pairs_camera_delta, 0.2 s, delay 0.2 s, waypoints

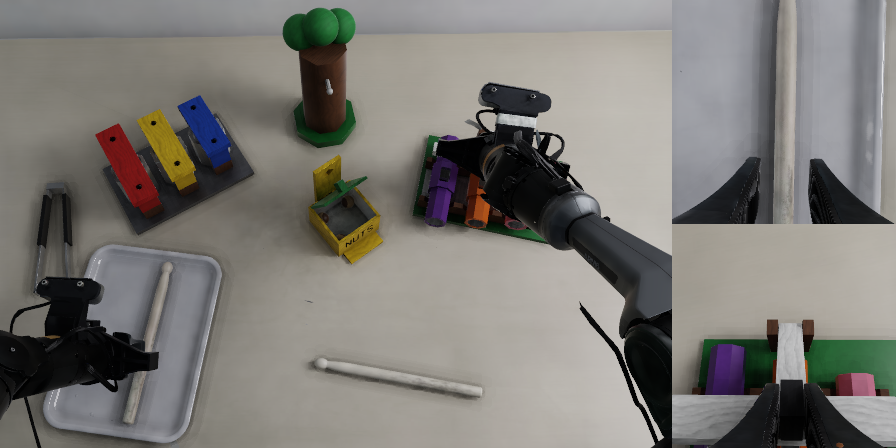R 221 -102 852, 14 -27 95, 97 21 -9, 12. L -272 160 798, 24 9 97, 97 4 -25, 25. Camera 856, 0 -41 -91

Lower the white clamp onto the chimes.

R: position x=-3 y=+26 z=+20 rotation rx=-0.4 ry=+0.6 rz=+0.4 grip=-4 | L: position x=+0 y=+0 z=+0 rotation rx=-0.2 ry=+0.0 rz=-0.5 grip=+1
